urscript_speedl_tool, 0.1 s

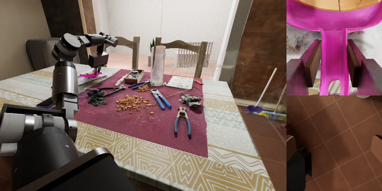R 539 230 -291, 19 96 22, 64 4 -76, 74. L -363 345 1033, -31 93 21, 55 0 84, 24. Base. Head 50 28. Camera 387, 0 46 89, 100 0 0

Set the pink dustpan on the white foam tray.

speedl(in_tool([0.000, 0.000, 0.000, 0.00, 0.00, 0.00]), a=5) # right
rq_move(0) # right
speedl(in_tool([0.000, 0.000, 0.000, 0.00, 0.00, 0.00]), a=5) # left
rq_move(129) # left
set_base([0.000, 0.000, 0.00])
set_head([0.00, 0.00])
